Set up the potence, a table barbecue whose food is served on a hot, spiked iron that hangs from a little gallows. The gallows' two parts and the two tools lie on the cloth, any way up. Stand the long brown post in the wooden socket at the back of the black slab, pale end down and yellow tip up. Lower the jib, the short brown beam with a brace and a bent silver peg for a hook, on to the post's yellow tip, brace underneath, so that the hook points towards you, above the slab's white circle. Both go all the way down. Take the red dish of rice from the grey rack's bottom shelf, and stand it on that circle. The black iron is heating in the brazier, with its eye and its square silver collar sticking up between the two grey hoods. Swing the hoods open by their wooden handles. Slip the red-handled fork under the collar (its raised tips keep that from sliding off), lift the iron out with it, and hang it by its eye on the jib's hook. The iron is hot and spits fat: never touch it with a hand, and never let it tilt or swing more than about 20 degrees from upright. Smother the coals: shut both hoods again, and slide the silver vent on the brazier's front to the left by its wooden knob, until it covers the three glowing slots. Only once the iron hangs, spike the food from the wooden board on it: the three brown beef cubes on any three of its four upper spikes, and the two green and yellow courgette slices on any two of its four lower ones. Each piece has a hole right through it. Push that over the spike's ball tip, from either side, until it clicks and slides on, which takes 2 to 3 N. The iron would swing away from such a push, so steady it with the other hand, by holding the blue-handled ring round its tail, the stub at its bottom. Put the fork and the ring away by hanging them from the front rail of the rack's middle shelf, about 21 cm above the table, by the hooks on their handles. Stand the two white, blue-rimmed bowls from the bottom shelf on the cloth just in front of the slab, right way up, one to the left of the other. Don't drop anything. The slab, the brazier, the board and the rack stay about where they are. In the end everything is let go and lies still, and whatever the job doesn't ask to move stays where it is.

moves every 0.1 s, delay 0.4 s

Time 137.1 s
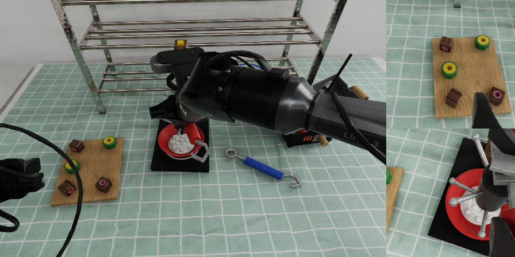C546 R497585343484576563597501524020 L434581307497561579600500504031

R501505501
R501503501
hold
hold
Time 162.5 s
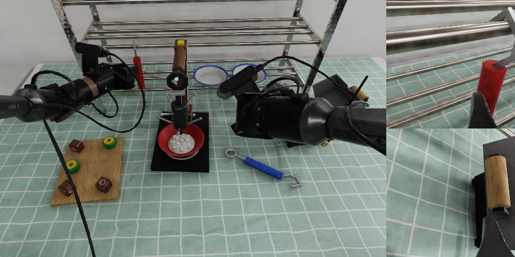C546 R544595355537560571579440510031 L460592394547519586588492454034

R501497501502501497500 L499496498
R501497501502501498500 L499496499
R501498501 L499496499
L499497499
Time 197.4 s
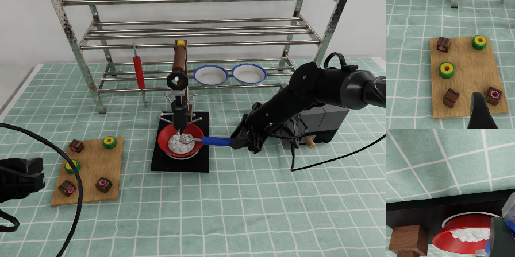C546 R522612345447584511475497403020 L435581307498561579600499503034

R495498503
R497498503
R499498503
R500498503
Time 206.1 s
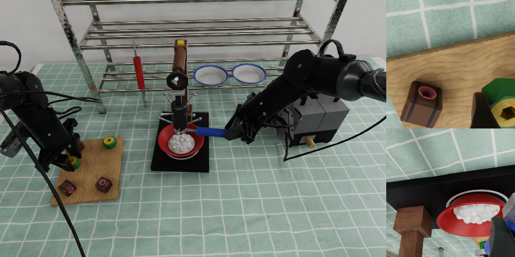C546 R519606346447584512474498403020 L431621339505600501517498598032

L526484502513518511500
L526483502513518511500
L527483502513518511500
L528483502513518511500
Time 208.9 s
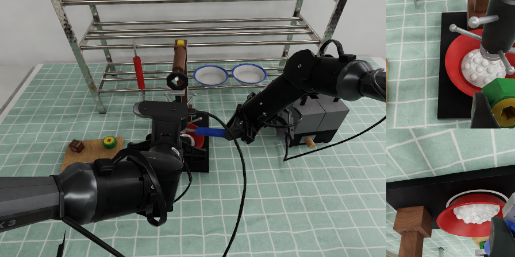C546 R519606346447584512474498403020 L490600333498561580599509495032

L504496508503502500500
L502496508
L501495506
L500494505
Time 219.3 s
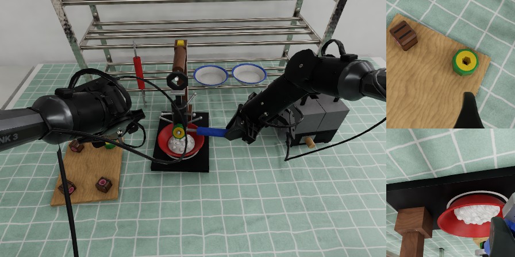C546 R520606346447584512474498404020 L453608349471582550584497555047

L496508506498497498500
L498506506498497498500
L499505506498498498500
L499505505498498498500
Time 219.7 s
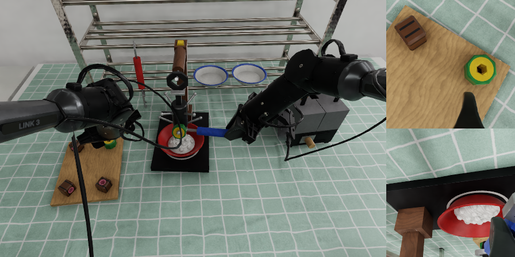C546 R520606346447584512474498404020 L450614352468585543580499561047

L498506504498497498500
L498505504499497499500
L499503503
L501501502
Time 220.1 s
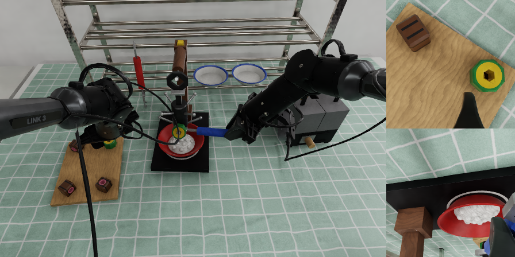C546 R520606346447584512474498404020 L448617353468586540578500563047

L502499502
L502498502
L501498503
L501498502
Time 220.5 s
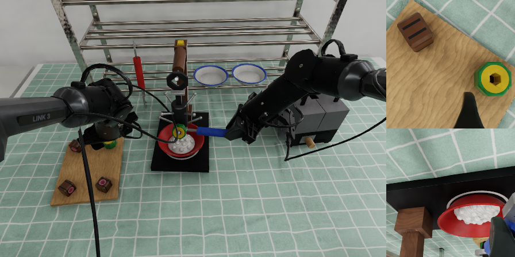C546 R520606346447584512474498404020 L448618354468587538577501564047

L501498502
hold
hold
hold
hold
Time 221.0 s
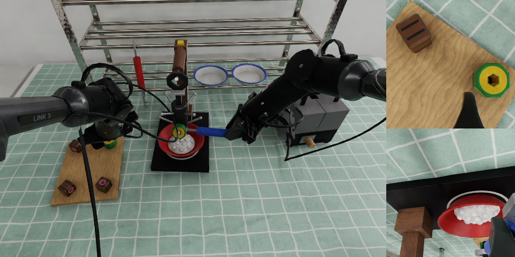C546 R520606346447584512474498404020 L448618354468587538577500564047

hold
L499504501
L497508503
L494515507
L493520511500499500500
L493520512
L494518512
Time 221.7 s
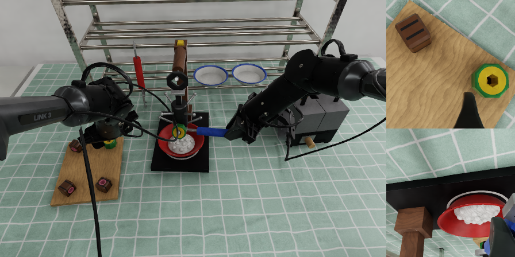C546 R520606346447584512474498404020 L448619354467587537576501565047

L496511510
L498507509
L500502507
L501499505
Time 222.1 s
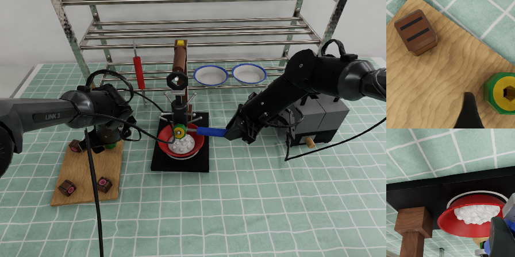C546 R520606346447584512474498404020 L445626356466588534574502567047

L501498504
L501498504
L501498504502502500494
L501498504502502500494
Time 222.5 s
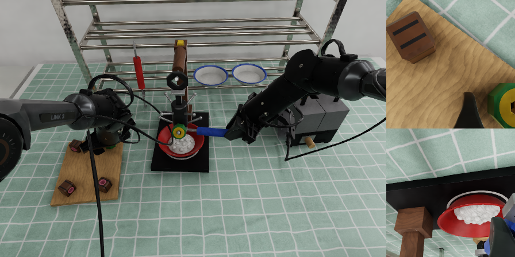C546 R520606346447584512474498404020 L444628357466588535574502567047

L501498503501501500488
L500499501501501500488
L500499501500500500488
L500500500500500500488
L500500499500500500494
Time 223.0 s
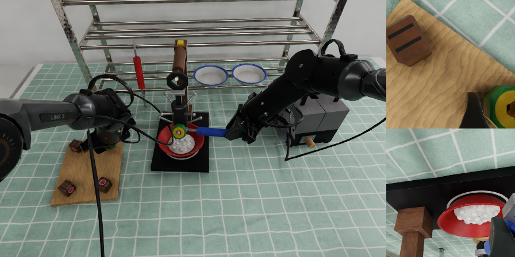C546 R520606346447584512474498404020 L444628358467587536575501566037

L500500500500500500494
L500496499500500500494
L500492499500500500504
L502483499499500497500
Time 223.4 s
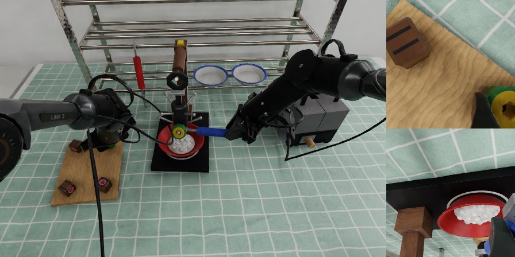C546 R520606346447584512474498404020 L444628359467587537575501566031

L505476499499499494500
L512473498498499488500
L517475497497498484500
L521478496496499480500
L525479496495499477500
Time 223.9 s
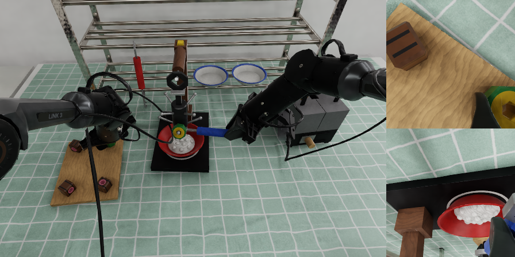C546 R520606346447584512474498404020 L445624359469588537575498566031

L526479496495499476500
L527479496496499475500
L528478496496499475500
L529478497496499475500
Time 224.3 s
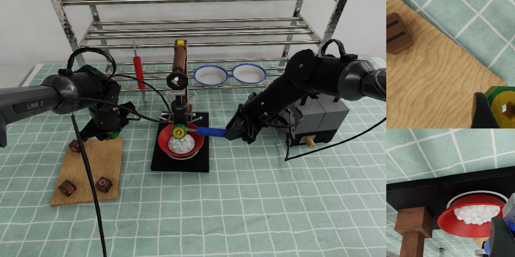C546 R520606346447584512474498404020 L450617359486593533572487568031

L529477497496499475500
L529476497497500475500
L529475497497500475500
L529474497497500474500
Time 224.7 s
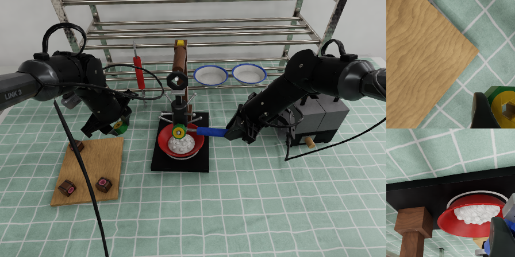C546 R520606346447584512474498404020 L458610358510595528564472571031

L529474497497500474500
L529475497497500475500
L526480498498500480500
L521486498499501486500
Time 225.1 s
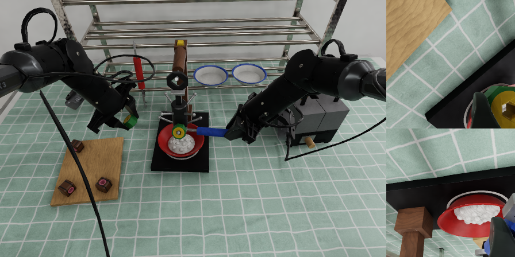C546 R520606346447584512474498404020 L466603358534591525554460574031

L516491498499501491500
L514494498499501493500
L512495498499501494500
L512498499500501495500
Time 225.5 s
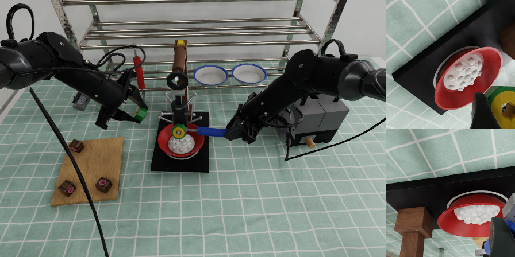C546 R520606346447584512474498404020 L473597357553582523542451576031

L512500498500501496500
L510501498500501497500
L509501497499501497500
L507501498
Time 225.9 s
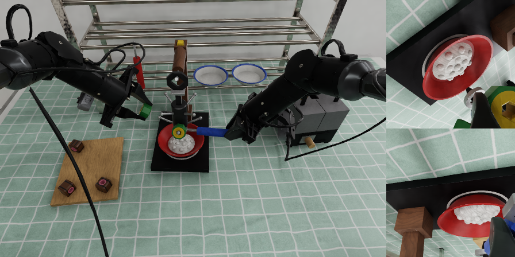C546 R520606346447584512474498404020 L475595358556579524539449577032

L506501499
L506501499
L505501499
L504501499
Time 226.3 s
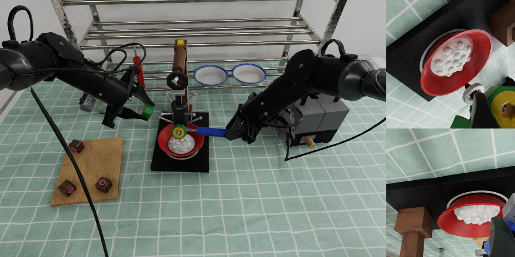C546 R520606346447584512474498404020 L476595357557578523539449577032

L503501499
L502501499
hold
hold
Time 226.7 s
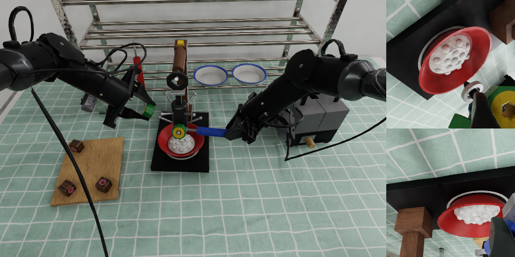C546 R520606346447584512474498404020 L477595357559578523538449577032

hold
hold
hold
L501501499500499500500
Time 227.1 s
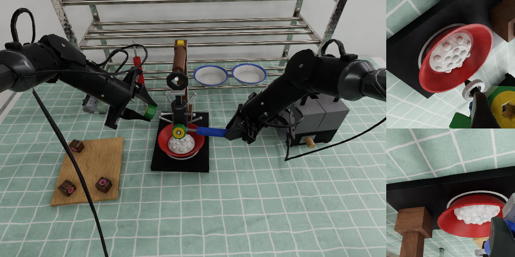C546 R520606346447584512474498404020 L478595357559578522538449577032

L502502498500497500500
L503502497500495501500
L504500498501495501500
L503497498501495500500
L501496499501496500500
L499496500
L500496500
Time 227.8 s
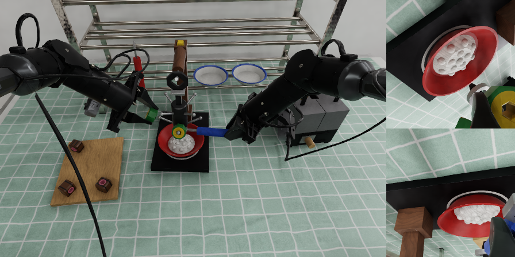C546 R520606346447584512474498404020 L479598356558578524536449578032

L500495500
L501495499
L501497499
L502499500
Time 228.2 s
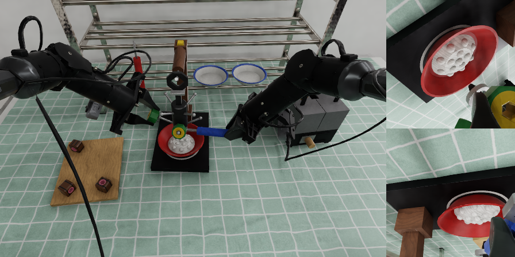C546 R520606346447584512474498404020 L479598356557578526534449579032

L502500500
L502501500
L502501500
L503502500
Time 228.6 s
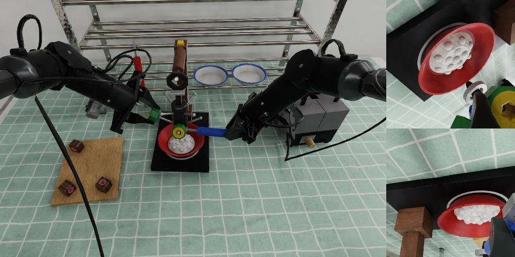C546 R520606346447584512474498404020 L480597356557578526534449579032

L504503500
L503503500
L502503500
L501502500
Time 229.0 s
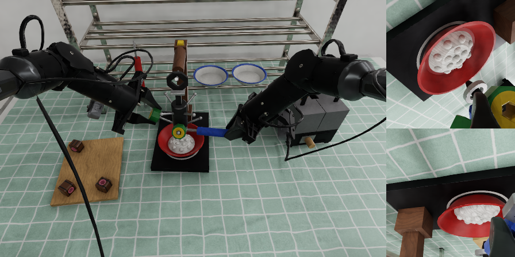C546 R520606346447584512474498404020 L481597356557578526534448579032

hold
hold
hold
hold
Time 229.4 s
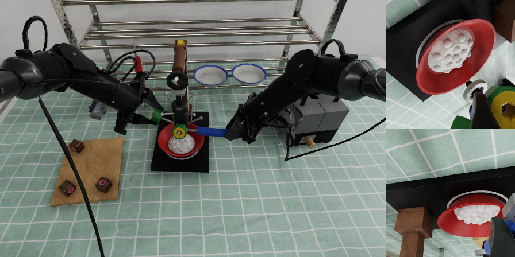C546 R520606346447584512474498404020 L481598356557578527534448579032

hold
L501501500
L504503500
L506504500
L507505499
L508505499500499499500
L509506498
L511506497
L510506496
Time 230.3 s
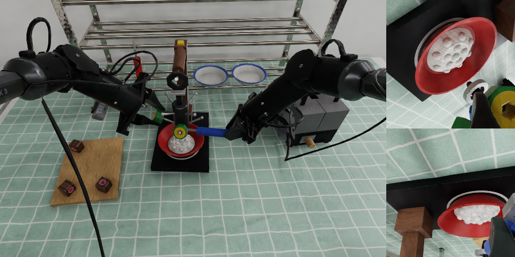C546 R520606346447584512474498404020 L483598356557578527533448579032

L509505496
L506504498
L503502499
L502501500
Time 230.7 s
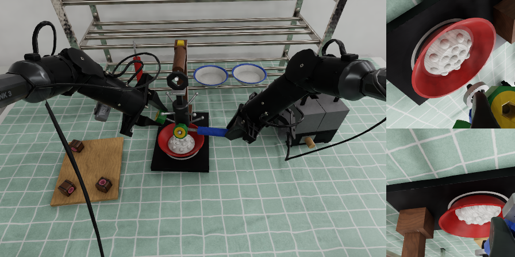C546 R520606347447584512473497404020 L485599356556578528533447578032

hold
hold
hold
L500500500499499499514
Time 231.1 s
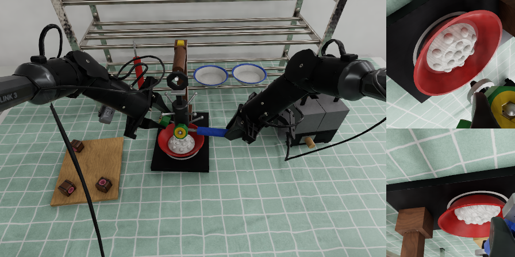C546 R520606346447584512474497404020 L486600355557578527533448579032

L500500500499500499511
L500500500499500500506
hold
hold
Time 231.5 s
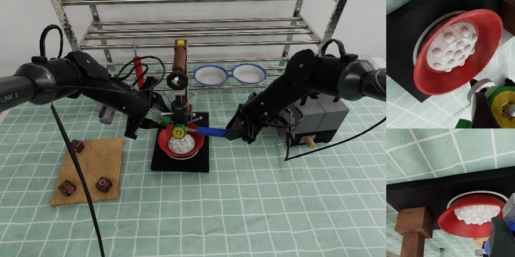C546 R520606346447584512474497404020 L486600355557577527533448579036

hold
L495495499
L492492497
L485487492500500502500
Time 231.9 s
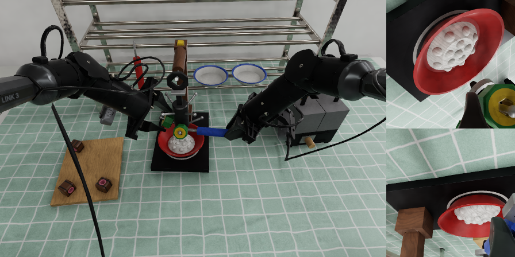C546 R520606346447584512474497404020 L486601355557577527531449580043

L478481489501500504500
L470487483500499509500
L464498477498498514500
L462510473497497519500
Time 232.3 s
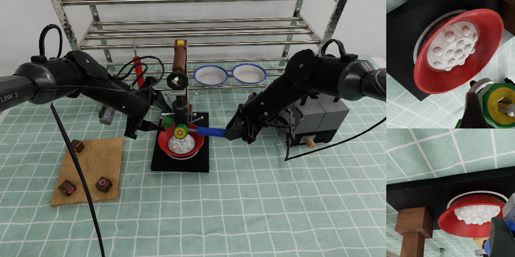C546 R520606346447584512474497404020 L485599355557578526532449580043

L461516472497496522500
L471513480498497517500
L471512482499497517500
L469513481499497518500
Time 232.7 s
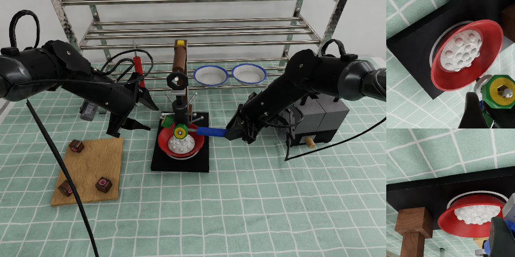C546 R520606346447584512474497404020 L476597349547584527537454581043

L474510484500497516500
L471511483500497517500
L469512481500497519500
L474510484500498515500
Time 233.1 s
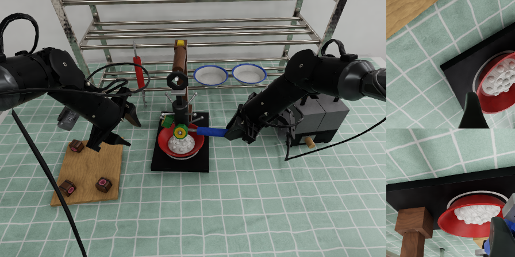C546 R520606346447584512474497404020 L466602342529593524542465584043

L471511483500498517500
L469512481499498518500
L474510484500498516500
L471510483500498517500
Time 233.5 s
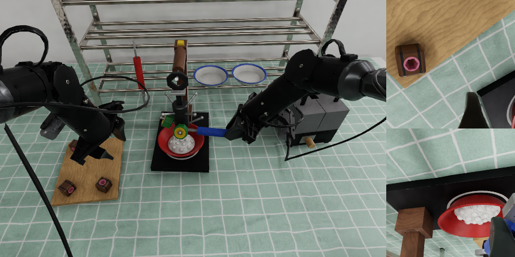C546 R520606346447584512474497404020 L456607336510597523545475586043

L471510482500498517500
L473509484500498516500
L476508486500498514500
L479506487500499512500
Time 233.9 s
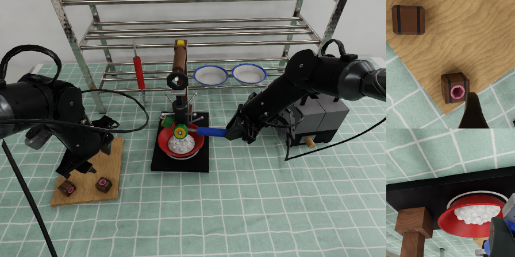C546 R520606346447584512474497404020 L448611330492597521546485587043

L482505488499499511500
L485504490500499509500
L487503492500499508500
L489503492499500507500
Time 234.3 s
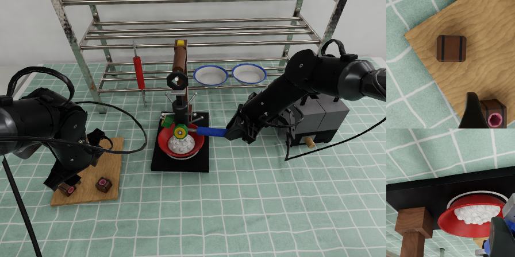C546 R520606346447584512474497404020 L440615326477595520546493589043

L490502493499500506500
L490503492499500506500
L489503492499500506500
L490503492499500506500
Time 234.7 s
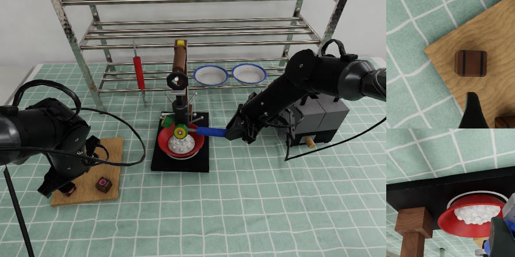C546 R520606346447584512474497404020 L437616324469593520545496589043

L493501494499500504500
L495501495499500503500
L496500496
L497500496
